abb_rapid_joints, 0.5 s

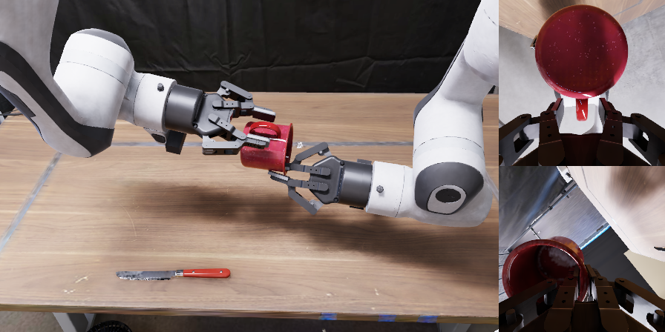R joints -6 24 1 -140 99 93 -80, 468 -43 168, 24 97 0, -62 16 -77, 8. L joints -2 16 0 -128 -79 96 -59, 477 -12 255, -13 -97 -18, 91 -19 37, 43. Camera -89 -8 651, 76 2 -65, 2 -100 -1
T_ROB_R: MoveAbsJ [-5.8,24.4,0.9,-140.5,98.5,92.6,-80.4], vmax, fine, tool0;
T_ROB_R: g_MoveTo 7.5;
T_ROB_L: MoveAbsJ [-1.8,15.5,-0.5,-128.1,-79.4,95.6,-59.0], vmax, fine, tool0;
T_ROB_L: g_MoveTo 42.6;

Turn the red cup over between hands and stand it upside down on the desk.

T_ROB_R: MoveAbsJ [-5.8,24.3,0.9,-140.5,98.5,92.6,-80.4], vmax, fine, tool0;
T_ROB_R: g_MoveTo 0.0;
T_ROB_L: MoveAbsJ [-2.1,15.2,-0.7,-128.4,-80.0,96.3,-59.4], vmax, fine, tool0;
T_ROB_L: g_MoveTo 0.1;
